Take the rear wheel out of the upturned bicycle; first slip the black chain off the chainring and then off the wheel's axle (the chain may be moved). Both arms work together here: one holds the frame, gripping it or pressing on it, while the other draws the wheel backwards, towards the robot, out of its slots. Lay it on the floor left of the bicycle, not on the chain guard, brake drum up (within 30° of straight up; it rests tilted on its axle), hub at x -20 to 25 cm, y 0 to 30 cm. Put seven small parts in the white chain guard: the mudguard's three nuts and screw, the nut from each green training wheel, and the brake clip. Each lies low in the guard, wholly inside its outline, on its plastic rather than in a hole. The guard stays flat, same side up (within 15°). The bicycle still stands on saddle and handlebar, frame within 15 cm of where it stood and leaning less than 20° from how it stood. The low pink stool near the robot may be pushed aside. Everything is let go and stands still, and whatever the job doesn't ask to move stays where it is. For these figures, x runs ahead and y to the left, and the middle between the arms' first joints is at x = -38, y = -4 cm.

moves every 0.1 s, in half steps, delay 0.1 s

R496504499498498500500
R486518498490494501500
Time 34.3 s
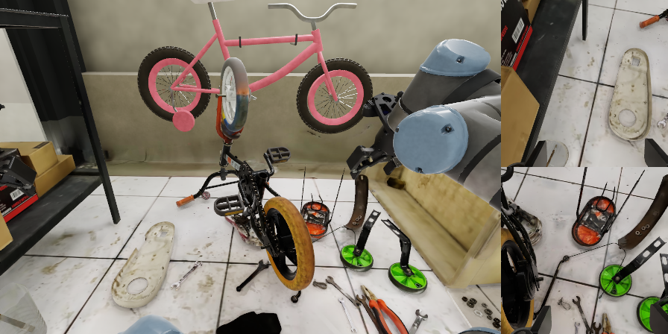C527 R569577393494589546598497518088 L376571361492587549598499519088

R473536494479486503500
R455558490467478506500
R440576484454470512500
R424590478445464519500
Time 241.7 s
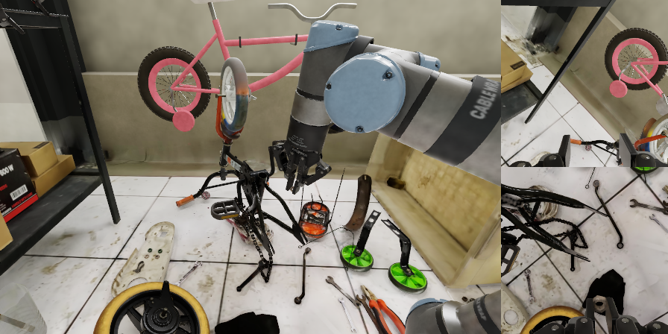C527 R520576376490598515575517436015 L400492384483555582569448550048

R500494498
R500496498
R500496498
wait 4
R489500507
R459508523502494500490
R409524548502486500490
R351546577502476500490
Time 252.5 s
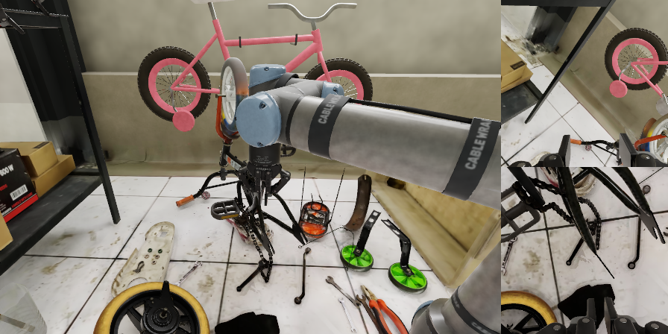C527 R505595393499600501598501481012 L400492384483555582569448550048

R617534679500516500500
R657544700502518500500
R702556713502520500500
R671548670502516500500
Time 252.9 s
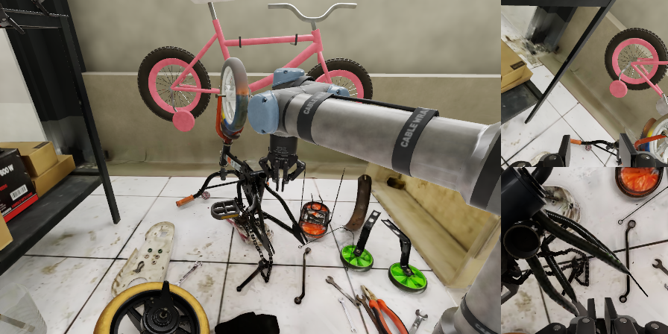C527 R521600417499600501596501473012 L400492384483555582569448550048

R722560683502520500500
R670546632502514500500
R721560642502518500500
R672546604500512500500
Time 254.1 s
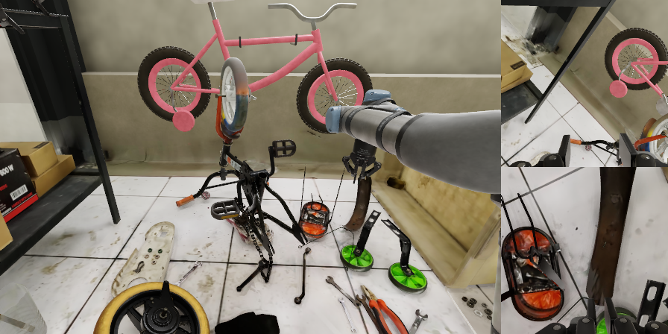C527 R598621459499600503589503455012 L400492384483555582569448550048

R593528512
R559518508
R532510504
R516506504
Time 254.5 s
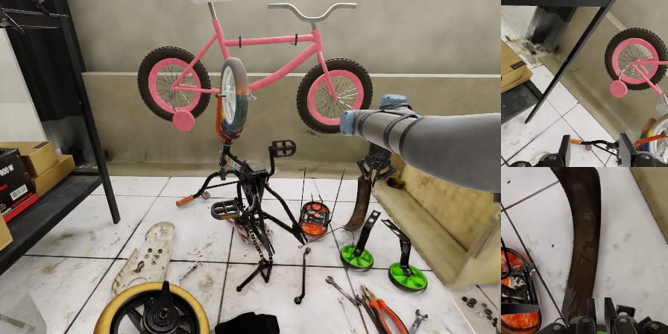C527 R611624461499600503588502452012 L400492384483555582569448550048

R508504503
R504502503
hold
hold
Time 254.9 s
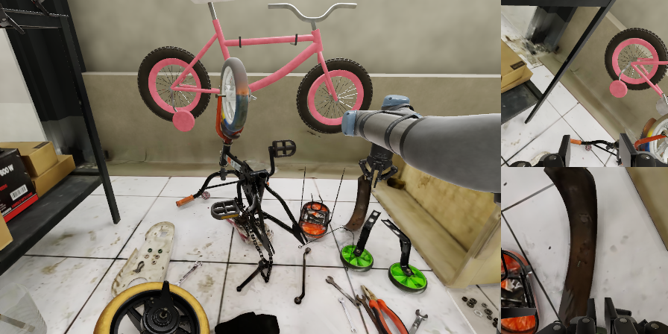C527 R612625461499600503588502452012 L400492384483555582569448550048

R497526508
R485590518
R472672527
R458742525
R461708517
R459714505
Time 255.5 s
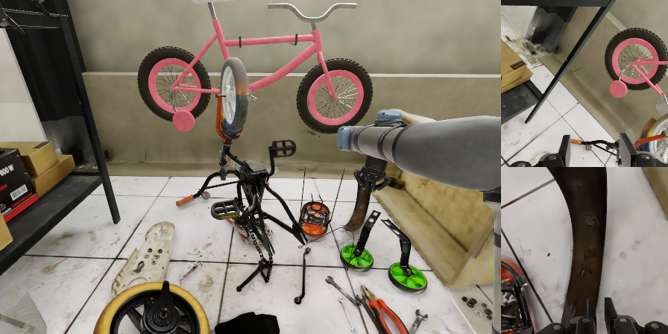C527 R610641464499600503588503452012 L400492384483555582569448550048

R466676496
R474628495
R483582494
R488544496
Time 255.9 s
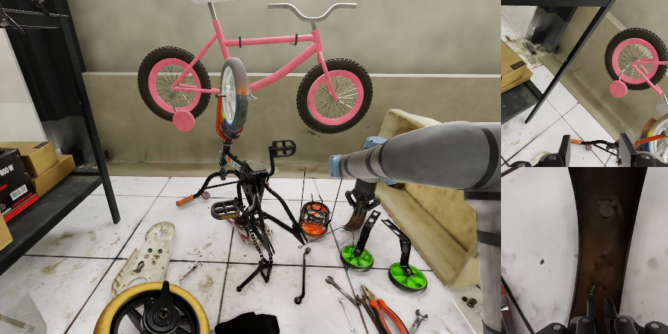C527 R606663464499600503588503452012 L400492384483555582569448550048

R492522497
R494512497
R496506497
R496504497
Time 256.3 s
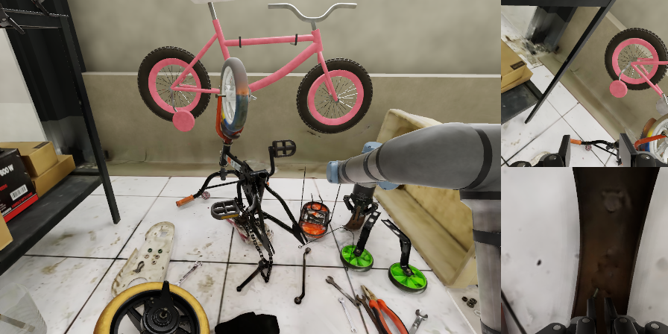C527 R605667464499600503588503452012 L400492384483555582569448550048

R498504498
R498502500
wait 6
R498502500500500500505
R498504500500500500505
R498506502500500500505
R500508502500500500505
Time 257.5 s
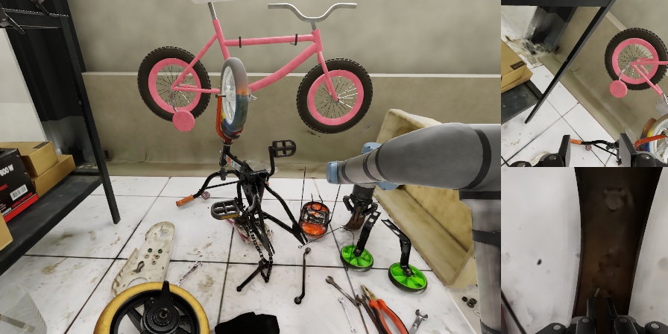C527 R605667464499600503588503452015 L400492384483555582569448550048

R500508502
R499508504
R499508504
R499506504
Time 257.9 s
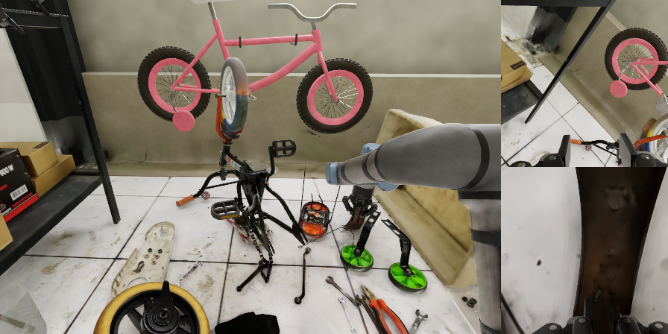C527 R605668464499600503588502452017 L400492384483555582569448550048

R501506504
R502506502
R502508502
R502508502
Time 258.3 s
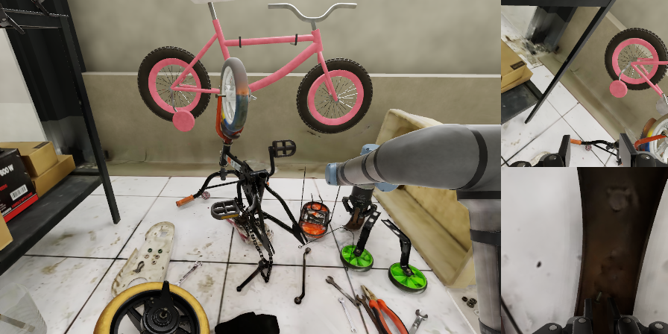C527 R605669465499600503588502452017 L400492384483555582569448550048

R502508502
R500508500
R500508500
R500508500
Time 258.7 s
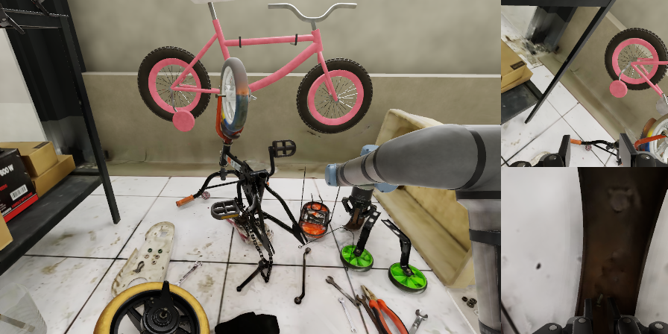C527 R605670465499600503588502452017 L400492384483555582569448550048

R500510498
R500510500
R500510500
R500510500
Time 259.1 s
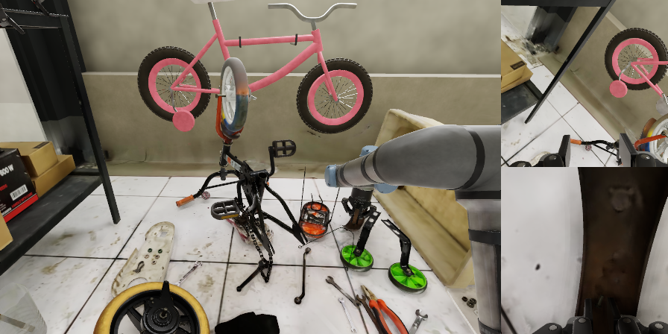C527 R605671465499600503588502452017 L400492384483555582569448550048

R502510500
R502510498
R502510498
R502510498
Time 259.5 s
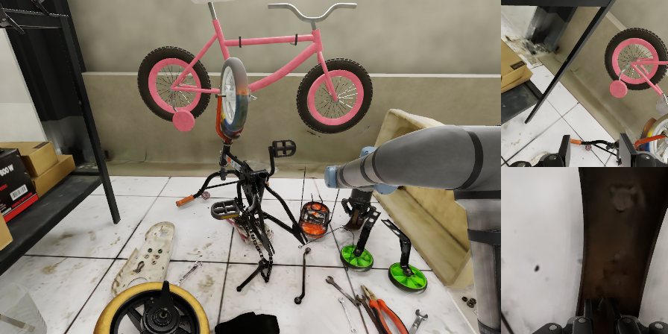C527 R604672465499600503588502452017 L400492384483555582569448550048

R500510498
R502510498
R500510500
R502508500
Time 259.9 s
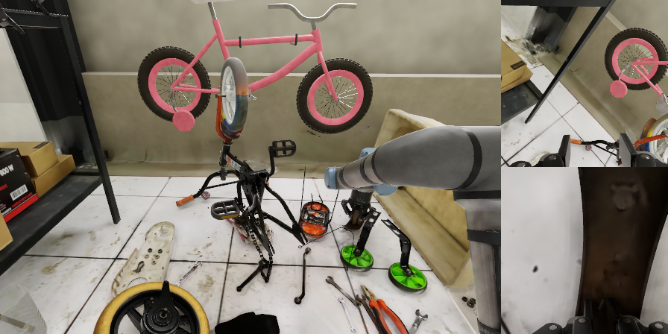C527 R604673465499600503588502452017 L400492384483555582569448550048

R500500500
hold
R500498500
R500496498
hold
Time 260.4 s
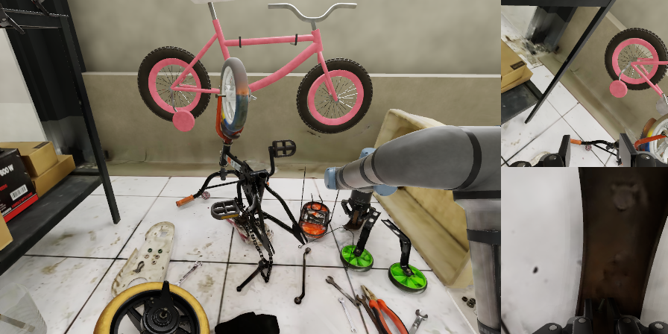C527 R604673465499600503588503452017 L400492384483555582569448550048

R500498500
R500500500
R500500500500500500483
R500500500500500500483
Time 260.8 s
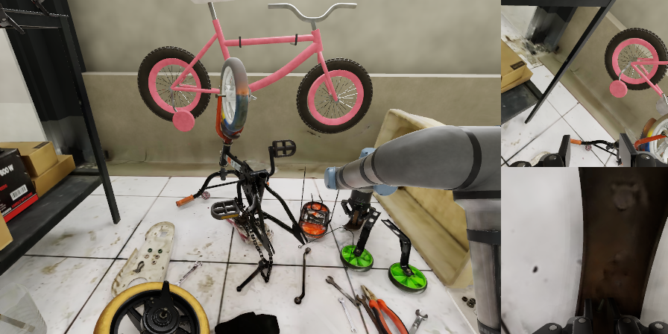C527 R604673465499600503588502452017 L400492384483555582569448550048

R500500500500500500483
hold
R500500500500500500494
R500500500500500500494
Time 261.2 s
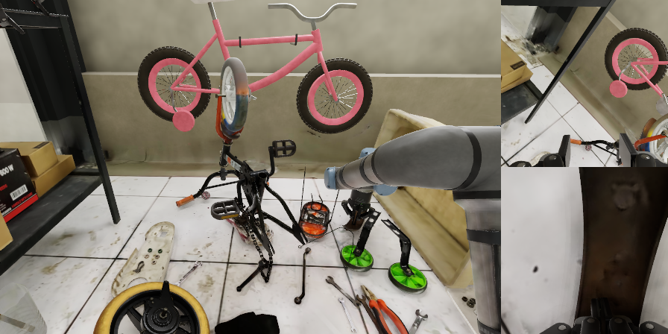C527 R604673465499600503588502452006 L400492384483555582569448550048

R500500500500500500494
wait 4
R502470500
R502438500
R497402494
R492372487
R472366454502498500494
R452366423
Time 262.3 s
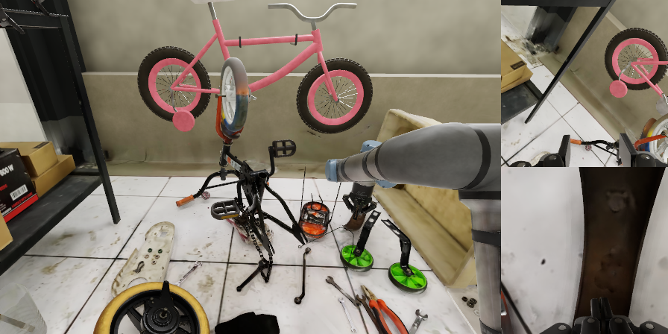C527 R604666465499600502588502452006 L400492384483555582569448550048

R435372397502496500494
R445406410
R441412401
R435412395500496502494
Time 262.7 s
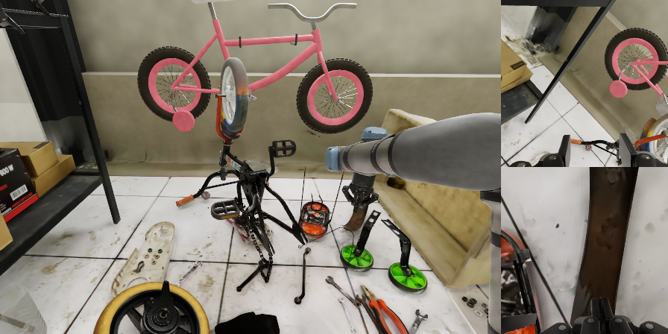C527 R598649454499600503588503453006 L400492384483555582569448550048

R429406382
R422398371502494502494
R439420397
R437418395
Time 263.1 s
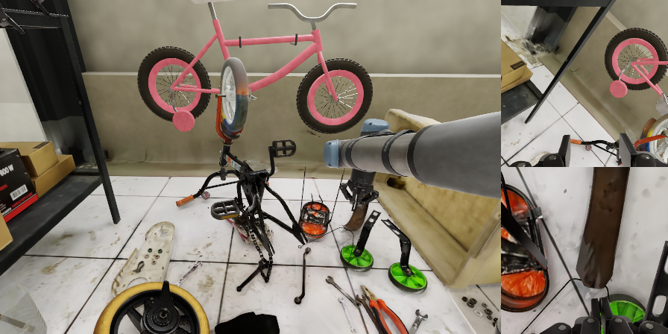C527 R589638441498600503589503455006 L400492384483555582569448550048

R456442423
R469460447
R482476467
R490488483
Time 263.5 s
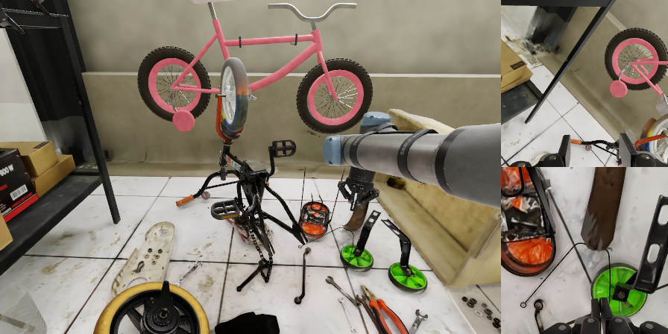C527 R584630432498600504590504456006 L400492384483555582569448550048

R495494491
R497496496
R499496496
hold
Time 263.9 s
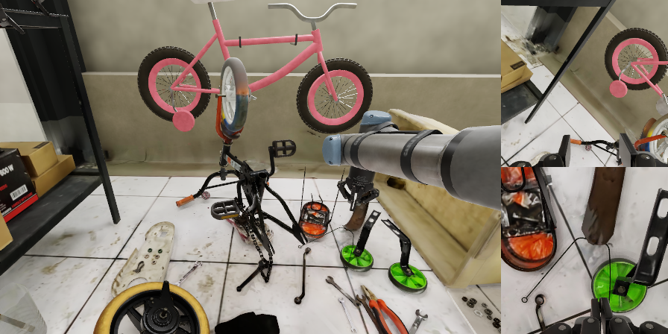C527 R583629430498600504590504456006 L400492384483555582569448550048

R479470463500498500494
R459442428500496502494
R449430411
R446424404
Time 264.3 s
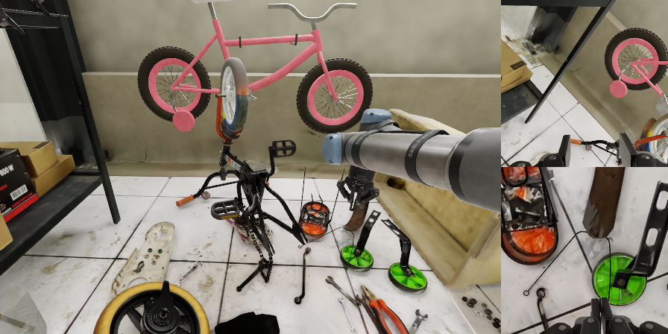C527 R580626427498600504590504457006 L400492384483555582569448550048

R459444428
R472464452
R485480474
R494490487
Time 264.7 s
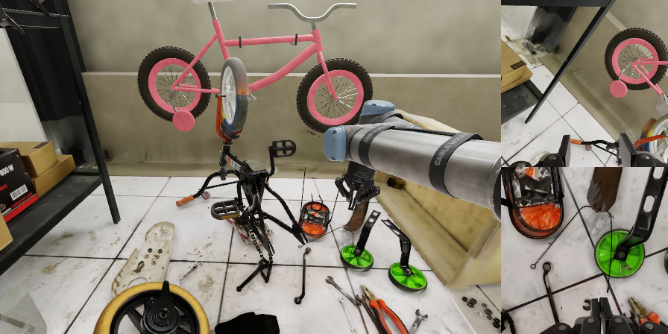C527 R575619417497600504590504458006 L400492384483555582569448550048

R497496494
hold
hold
hold
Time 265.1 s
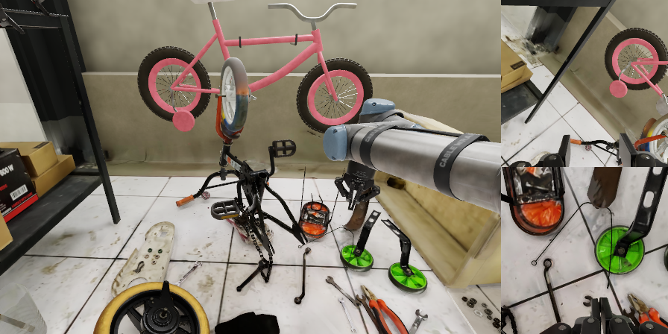C527 R574618416497600504591504458006 L400492384483555582569448550048

hold
R486498500500498500494
R447490503502494500494
R387478501504488501494
R317464494508482501494
R253448477512476504494
R291456476510480503494
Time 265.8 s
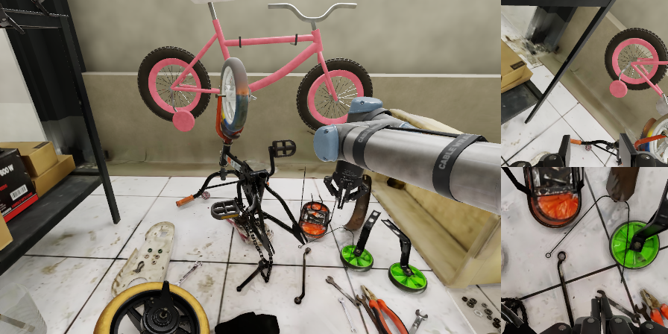C527 R562616416496600505592505462006 L400492384483555582569448550048

R260448452511478506494
R240444425511476508494
R289454434509480507494
R270448407509478509494
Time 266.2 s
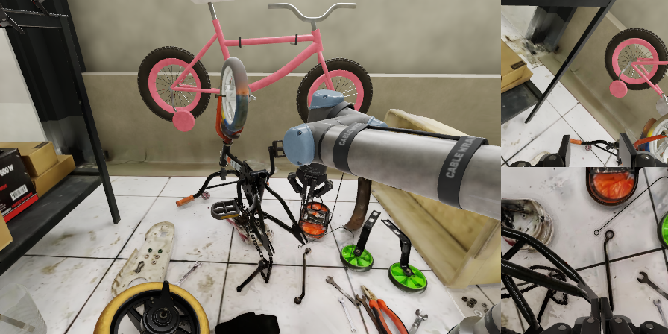C527 R533610411494599509595508471006 L400492384483555582569448550048

R271446387509476511494
R321456406507480509494
R325456392507480509495
R349460395505482509494
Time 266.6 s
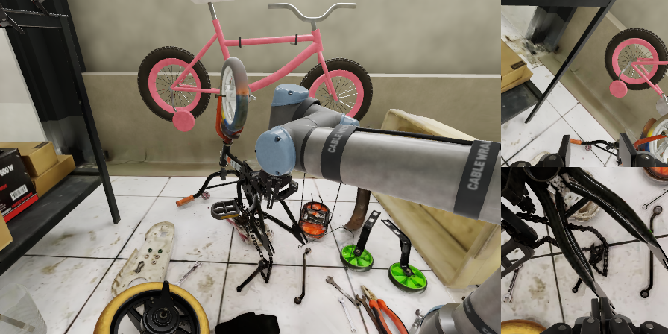C527 R507604399489599511597513480006 L400492384483555582569448550048

R377466409503486508494
R414476434503490506494
R449484459501494504495
R472490480
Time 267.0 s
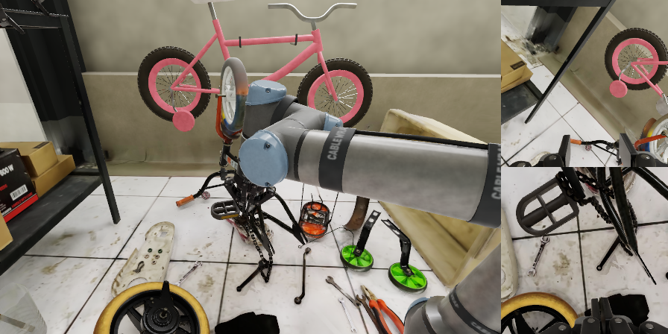C527 R492601388485598512598516487006 L400492384483555582569448550048

R487494492
R494496497
R496496499
hold
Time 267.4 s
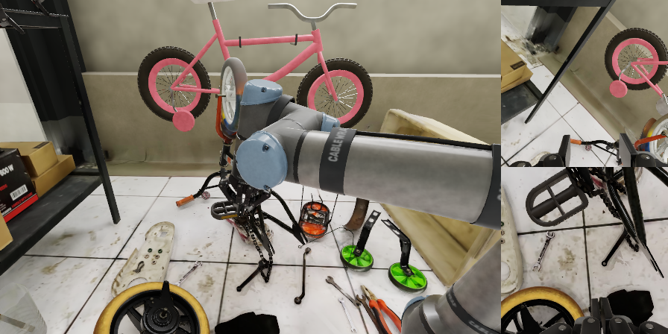C527 R490600386485598512598517488006 L400492384483555582569448550048

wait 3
R489502507
R457516520
R408538538502498500495
R353570557502496500495
R300606574502494502495
R333592560502494502495
